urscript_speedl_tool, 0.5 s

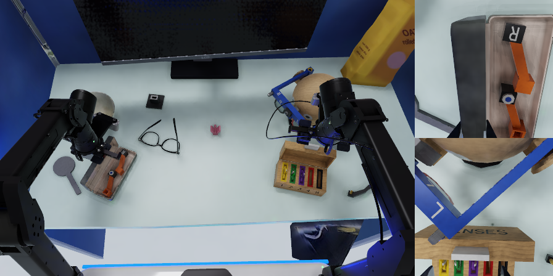R 283 700 358, 6 96 27, 98 0 -20, 53. L -308 783 343, -3 100 0, 93 3 -36, 17. Camera 864, 0 89 46, 100 0 0

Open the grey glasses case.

speedl(in_tool([0.000, 0.000, 0.000, 0.00, 0.00, 0.00]), a=5) # right
rq_move(99) # right
speedl(in_tool([-0.001, -0.002, 0.001, 0.02, -0.01, -0.02]), a=5) # left
rq_move(221) # left
